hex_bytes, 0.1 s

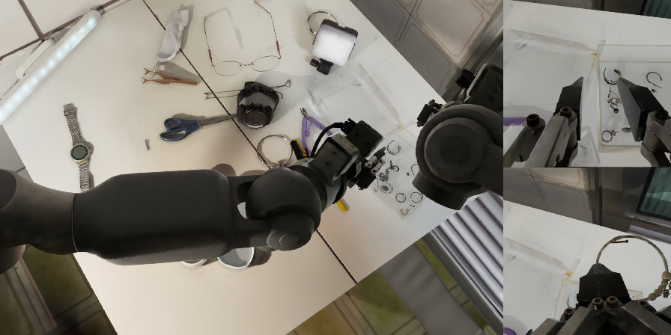R 326 704 382, 31 78 55, 86 1 -50, 3. L 228 774 368, 59 56 59, 71 0 -71, 31. Camera 841, 2 92 38, 100 -3 0

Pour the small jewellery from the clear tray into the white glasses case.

800800800800800800FFF7E8813873800800800A94
